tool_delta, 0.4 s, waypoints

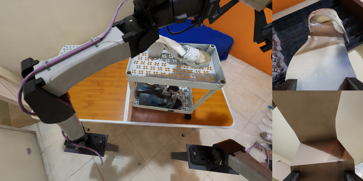R 236 87 247, -35 -25 90, 23 91 34, 42. L 210 81 281, 96 -29 0, -27 -89 -37, 41. Camera 620, -5 86 51, 100 5 0

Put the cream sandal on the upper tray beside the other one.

R500500500500500500548 L499498500501500499459
